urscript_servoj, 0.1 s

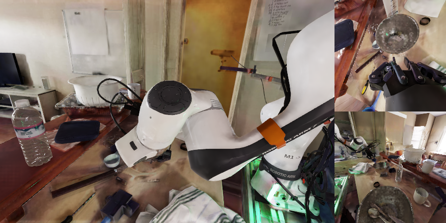R joints -50 -38 92 -136 2 138 -68, 440 256 154, 40 -44 -81, -90 -38 -23, 37. Camera 214 636 505, 35 -86 -38, -92 -39 4
servoj([-0.8781, -0.6640, 1.6130, -2.3794, 0.0398, 2.4151, -1.1912])
rq_move(147)

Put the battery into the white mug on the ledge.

servoj([-1.1254, -0.6402, 1.8345, -2.2561, 0.0145, 2.4329, -1.3326])
rq_move(145)
